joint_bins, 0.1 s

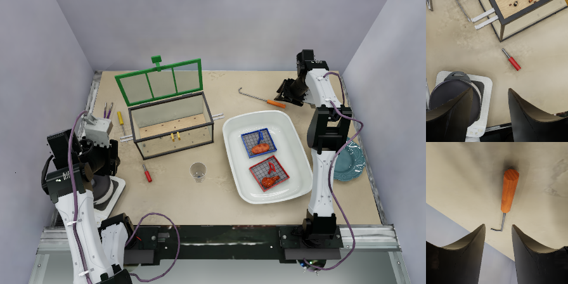R joints -2 144 132 -64 -8 110, 555 -261 64, 24 13 -96, -92 35 -18, 34. L joints 21 45 57 -61 22 24, 197 327 222, 70 -13 -70, -19 -98 -2, 45. Camera -150 22 976, 47 0 -88, -1 -100 0

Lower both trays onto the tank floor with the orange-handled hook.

129 129 126 129 127 125 97 128 128 128 128 128 128 131
